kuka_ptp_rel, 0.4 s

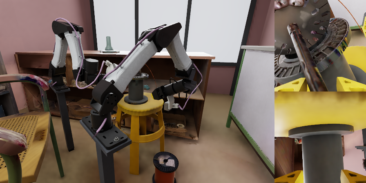R joints -2 140 93 -62 -58 70, 383 -185 69, -15 85 -50, -99 -14 5, 36. L joints -72 122 41 70 -59 17, 262 -39 153, 97 -22 -10, -24 -86 -44, 30. Camera -163 -687 346, 60 73 -33, 77 -64 0

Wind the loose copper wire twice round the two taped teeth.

R: PTP_REL {A1 0.00, A2 -0.27, A3 -0.36, A4 0.52, A5 0.15, A6 0.31}
R: GRIP(35.5)
L: PTP_REL {A1 -0.03, A2 0.00, A3 0.03, A4 0.16, A5 0.41, A6 -0.02}
L: GRIP(30.2)
